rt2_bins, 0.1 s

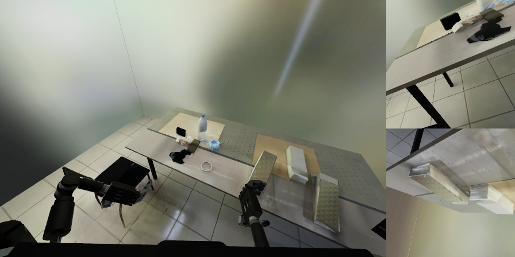R 326 -378 154, -17 -94 -31, -89 28 -35, 114, tips -112 -40 144, -161 -173 131, -137 -196 130, -109 -214 123. L 471 400 117, 90 27 -34, 28 -96 -2, 114, tips -111 42 144, -161 174 130, -136 197 129, -109 215 121. Base. Camera 38 0 904, 79 1 -61, 1 -100 1

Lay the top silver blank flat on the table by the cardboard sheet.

0 128 128 128 128 128 128 0 128 128 128 128 128 128 128 128 128 128 128 128 128 128 128 128 128 128 0 128 128 128 128 128 128 128 128 128 128 128 128 131 130 129
